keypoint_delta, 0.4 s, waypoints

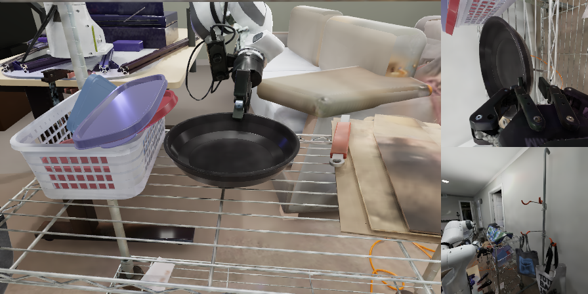R 41 254 581, -19 56 -80, 11 83 55, 31. Camera 285, 0 49 87, 100 -1 0

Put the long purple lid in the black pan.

R500498499502502501501495495
